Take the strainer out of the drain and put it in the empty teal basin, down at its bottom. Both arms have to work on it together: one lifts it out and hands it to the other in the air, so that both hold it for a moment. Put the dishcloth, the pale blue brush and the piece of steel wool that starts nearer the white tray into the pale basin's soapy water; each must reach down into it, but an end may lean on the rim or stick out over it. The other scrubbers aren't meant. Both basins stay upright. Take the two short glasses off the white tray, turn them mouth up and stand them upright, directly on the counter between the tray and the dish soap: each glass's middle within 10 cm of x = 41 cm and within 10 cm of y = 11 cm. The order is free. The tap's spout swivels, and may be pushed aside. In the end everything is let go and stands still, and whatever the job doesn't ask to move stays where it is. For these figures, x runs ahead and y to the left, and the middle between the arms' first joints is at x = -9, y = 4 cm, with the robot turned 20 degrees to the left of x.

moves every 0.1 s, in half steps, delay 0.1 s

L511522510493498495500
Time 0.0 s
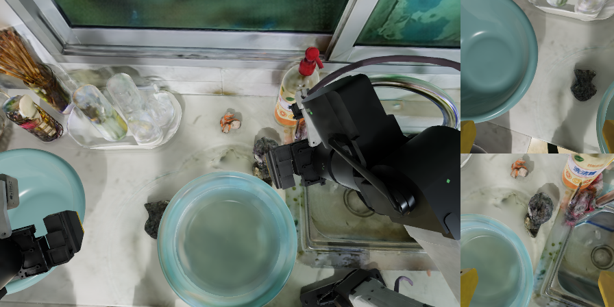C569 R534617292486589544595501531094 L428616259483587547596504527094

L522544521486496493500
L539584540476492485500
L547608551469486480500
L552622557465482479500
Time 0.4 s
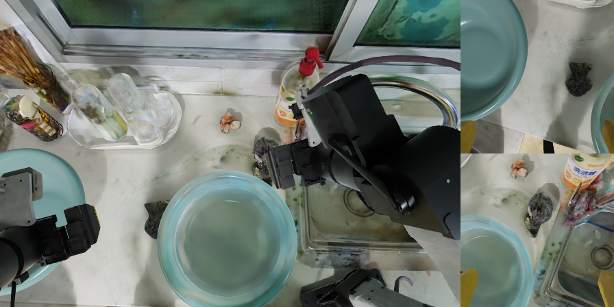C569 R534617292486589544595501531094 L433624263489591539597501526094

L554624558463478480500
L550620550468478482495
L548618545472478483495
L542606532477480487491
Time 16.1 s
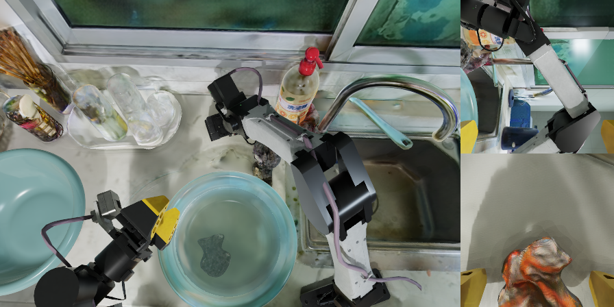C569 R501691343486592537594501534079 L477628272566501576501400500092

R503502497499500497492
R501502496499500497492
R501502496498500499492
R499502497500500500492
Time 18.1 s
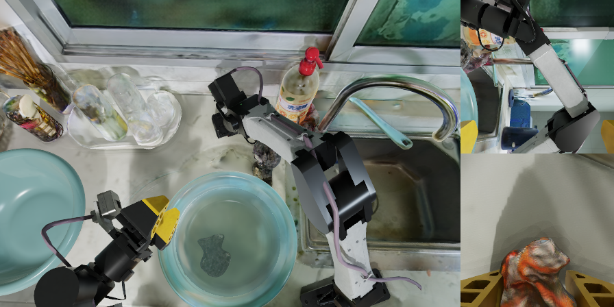C569 R501691343485592538594501534043 L477628272566501576501400500092

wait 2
R501476492
R500452487499496497500
R500402477499492497500
R492356474500490500500
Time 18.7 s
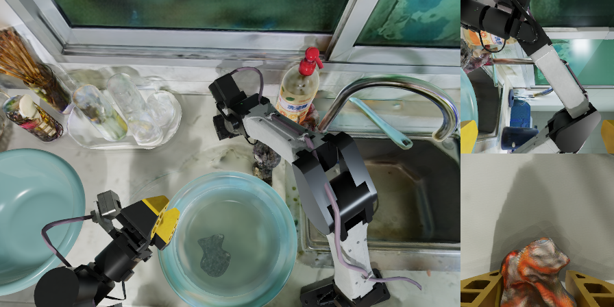C569 R503691340489594532594499535043 L477628272566501576501400500092

R480328456507482505500
R464310447515476512500
R461328414513472511500
R465358396508470507500
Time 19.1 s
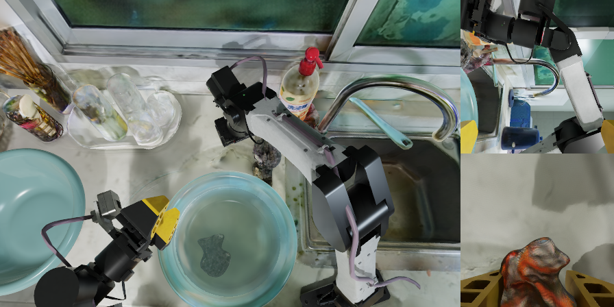C569 R505674328492597523591497542043 L477628272566501576501400500092

R476390379503468503500
R489416364496468499500
R500440360494470498500
R504456359496470501500
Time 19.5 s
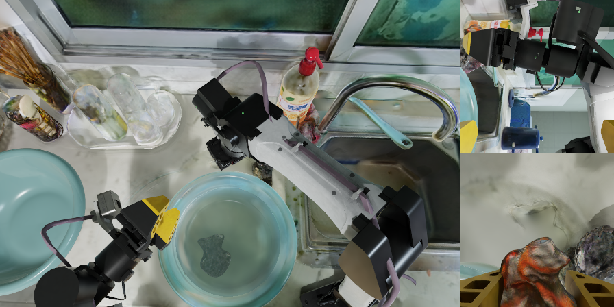C569 R503660307491598518583497556043 L477628272566501576502400500092

R515480359496472501500
R524498358494472500500
R527520365494474498500
R527534374494478500500
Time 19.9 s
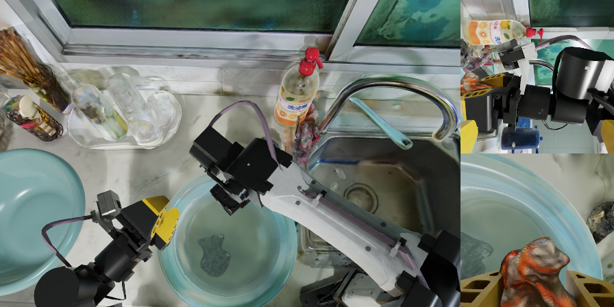C569 R507660282493599511572498569043 L477628272566501576502400500092

R520554399495482502500
R515570418497488503500
R510578442499494504500
R507578456499496504500
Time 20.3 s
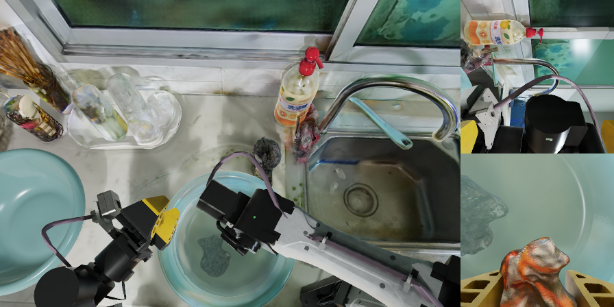C569 R511672265495600506563499578043 L477628272566501576502400500092

R503560469
R501550475499500504500
R498534482
R497526486499500502500
